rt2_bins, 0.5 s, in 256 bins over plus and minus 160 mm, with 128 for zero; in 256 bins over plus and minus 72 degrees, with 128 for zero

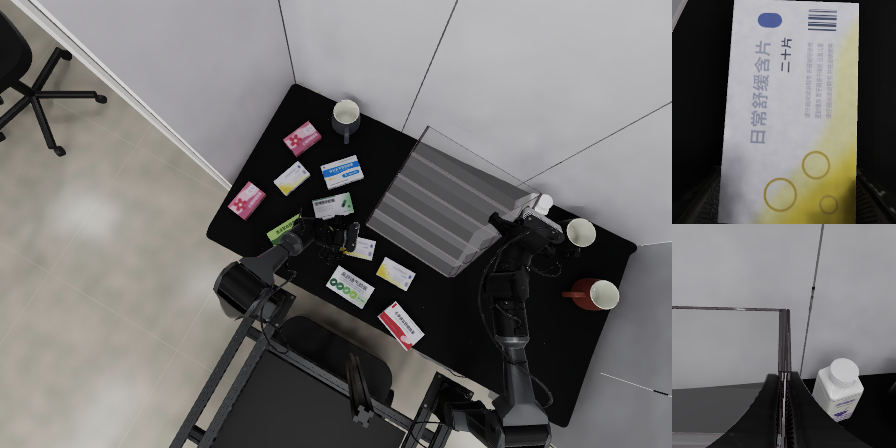R 476 -159 313, 90 -9 -42, -10 -100 0, 2. L 257 182 15, 14 -40 -90, -96 -28 -2, 58. Camera 136 145 1065, 15 8 -98, 47 -88 0

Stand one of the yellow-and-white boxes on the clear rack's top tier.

0 128 128 127 127 128 128 255 154 114 194 137 99 121 138
